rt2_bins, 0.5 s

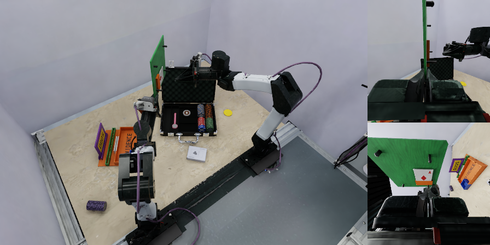R 380 -86 332, 60 80 -2, -2 -1 -100, 0. L 365 41 308, 65 -65 40, -71 -70 0, 5. Camera -248 336 980, 50 -36 -78, -58 -82 1

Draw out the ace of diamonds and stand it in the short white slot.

0 128 128 128 128 128 128 255 128 128 128 128 128 128 255
